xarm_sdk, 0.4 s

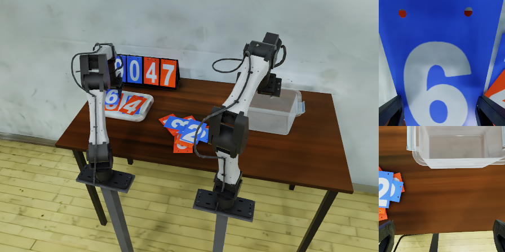R 270 -273 310, 48 1 -88, 2 -100 0, 98. L 421 395 61, -1 7 -100, 23 -97 -8, 72. Camera -619 -273 943, 71 19 -68, 26 -97 0
right.set_servo_cartesian([270.3, -272.5, 309.9, 180.0, -28.5, 1.3])
right.set_gripper_position(848)
left.set_servo_cartesian([421.3, 394.5, 60.8, -175.6, -0.3, 13.5])
left.set_gripper_position(619)

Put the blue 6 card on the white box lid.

right.set_servo_cartesian([270.3, -272.5, 310.1, 180.0, -28.5, 1.3])
right.set_gripper_position(850)
left.set_servo_cartesian([415.0, 397.9, 41.0, -175.2, 2.0, 13.0])
left.set_gripper_position(587)
